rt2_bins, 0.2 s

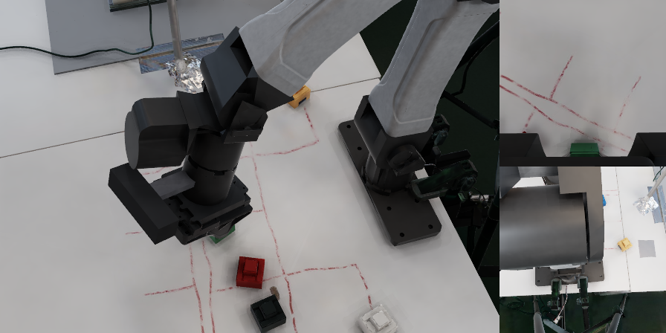R 241 9 24, 30 13 -95, 37 -93 -1, 29. Camera 310 375 721, -16 -52 -84, -96 29 0

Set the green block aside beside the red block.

0 128 129 150 129 126 126 179
